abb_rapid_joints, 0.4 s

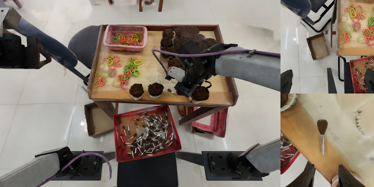R joints 31 106 70 -50 -2 -21, 290 -130 52, 4 6 -100, 79 -62 -1, 29. L joints 12 74 91 -80 6 10, 272 348 298, 45 -1 -89, 0 -100 2, 90. Camera 56 52 578, 38 0 -92, 0 -100 0
T_ROB_R: MoveAbsJ [30.8,105.8,69.7,-50.1,-2.1,-21.0], vmax, fine, tool0;
T_ROB_R: g_MoveTo 28.9;
T_ROB_L: MoveAbsJ [12.0,74.4,90.6,-79.9,6.4,10.5], vmax, fine, tool0;
T_ROB_L: g_MoveTo 89.6;

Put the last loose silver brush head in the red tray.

T_ROB_R: MoveAbsJ [31.7,106.9,68.9,-46.2,-2.7,-20.6], vmax, fine, tool0;
T_ROB_R: g_MoveTo 27.8;
